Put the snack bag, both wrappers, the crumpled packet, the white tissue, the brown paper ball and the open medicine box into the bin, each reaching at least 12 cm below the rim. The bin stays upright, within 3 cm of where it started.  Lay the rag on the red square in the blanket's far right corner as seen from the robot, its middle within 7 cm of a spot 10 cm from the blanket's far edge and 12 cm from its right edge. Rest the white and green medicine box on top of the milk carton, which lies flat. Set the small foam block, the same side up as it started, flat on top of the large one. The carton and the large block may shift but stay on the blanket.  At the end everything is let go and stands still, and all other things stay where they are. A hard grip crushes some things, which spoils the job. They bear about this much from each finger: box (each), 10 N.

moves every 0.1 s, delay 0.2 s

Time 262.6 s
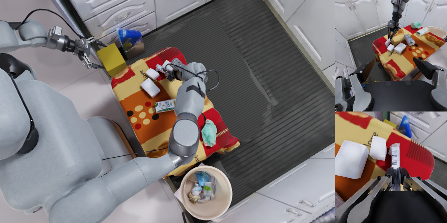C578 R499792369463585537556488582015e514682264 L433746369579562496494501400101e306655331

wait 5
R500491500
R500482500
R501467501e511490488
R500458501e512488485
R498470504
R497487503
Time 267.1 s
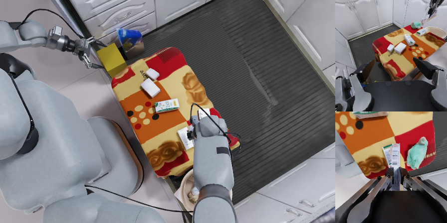C578 R532765276494600498599506513015e526625214 L433746369579562496494501400101e306655331

R514505464494507498500
R514506465495508499500
R514506465495508498500e497492502
R515506464494508498500e497491506
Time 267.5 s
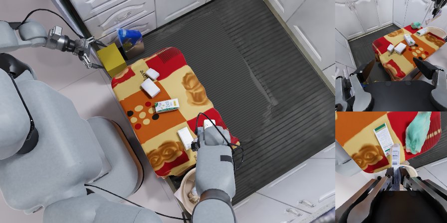C578 R536767262496599491600504502015e525621213 L433746369579562496494501400101e306655331

R515504465494508498500
R515505465494508498500
R515505465495508498500e499496505
R514506465497505499500e498494507
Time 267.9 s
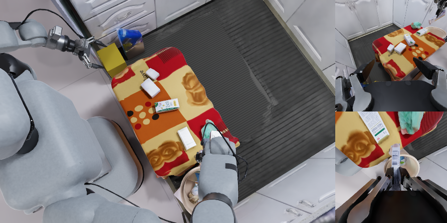C578 R541770248497599484600502491015e524620213 L433746369579562496494501400101e306655331

R516506463498502499500
R515506463
R512514469e502504504
R510522473e505509513
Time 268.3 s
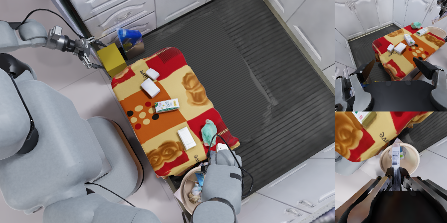C578 R546772234496598480599501485015e524619213 L433746369579562496494501400101e306655331

R508526474
R505530478
R504533484
R503535487
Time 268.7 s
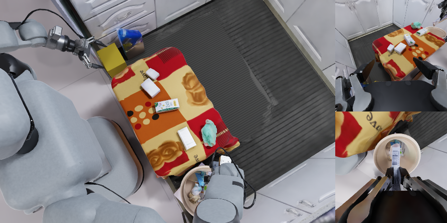C578 R550781224497598480599500485015e525624214 L433746369579562496494501400101e306655331

R503535488e508530507
R503536488
R503536486
R503536487
